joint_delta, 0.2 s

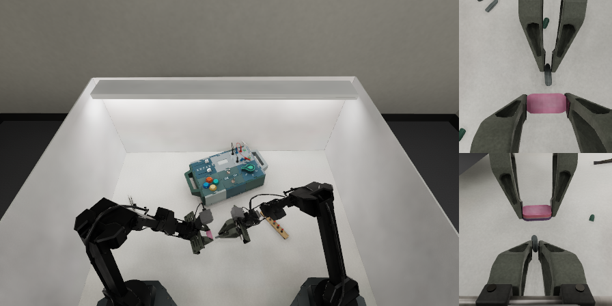R joints 24 38 29 -94 -56 29, 260 36 51, -24 83 -51, 96 26 -2, 5. L joints -25 10 57 81 -25 -41, 247 90 73, 18 -54 -82, -94 -34 2, 36. Camera -127 18 975, 67 -1 -74, -1 -100 1

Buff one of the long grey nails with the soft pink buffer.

R494488503499499501495 L496502490499504498464
